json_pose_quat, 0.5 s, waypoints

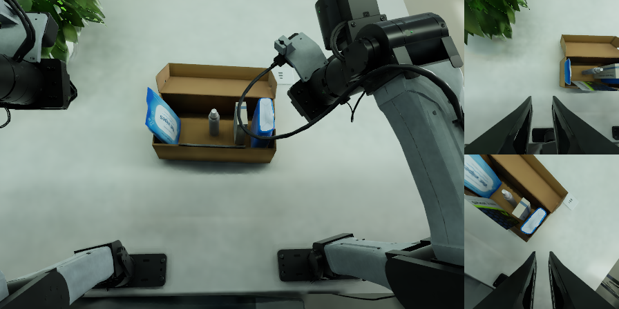R 289 -150 256, 35 11 -93, 61 -78 13, 21. L 278 269 299, 47 -1 -88, -1 -100 1, 32. Camera -1 14 699, 38 -6 -92, -3 -100 5
{"right": {"position": [0.289, -0.150, 0.256], "rotation": [0.006, 0.925, 0.332, 0.185], "gripper": 0.021}, "left": {"position": [0.278, 0.269, 0.299], "rotation": [0.006, 0.970, -0.004, 0.241], "gripper": 0.032}}

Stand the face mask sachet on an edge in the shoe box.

{"right": {"position": [0.281, -0.192, 0.284], "rotation": [0.002, 0.956, 0.217, 0.195], "gripper": 0.022}, "left": {"position": [0.277, 0.269, 0.299]}}
